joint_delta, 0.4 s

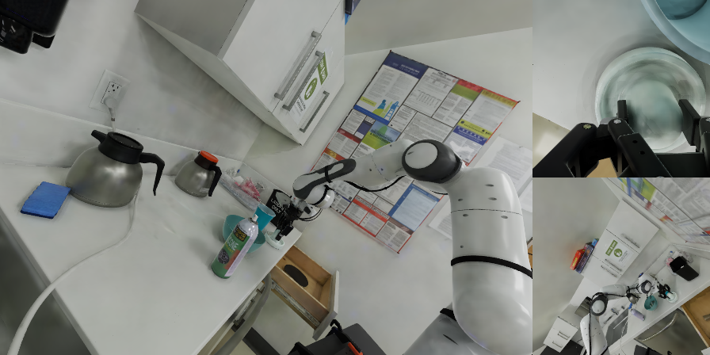R joints -3 32 -11 -110 9 142 102, 610 -145 40, 1 0 -100, 85 -53 0, 47. Camera 73 659 381, 70 -70 -15, -54 -65 53

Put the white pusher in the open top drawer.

R492441491475479464492459
